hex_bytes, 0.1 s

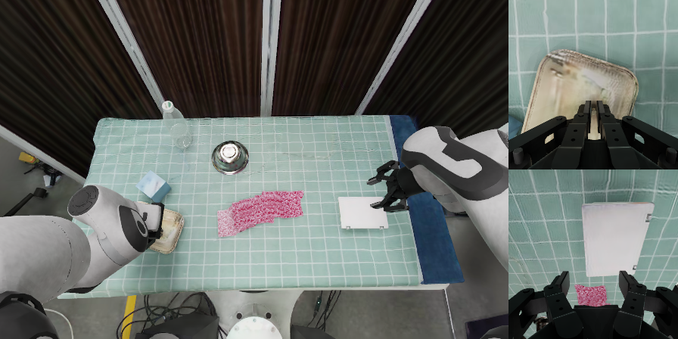R 338 763 254, -43 90 1, -1 0 -100, 60. L -307 861 163, 13 99 -1, -1 -1 -100, 7. Camera 896, -1 92 40, 100 1 0

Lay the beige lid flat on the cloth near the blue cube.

8008008008008008004CB7FA803815800800800FFE
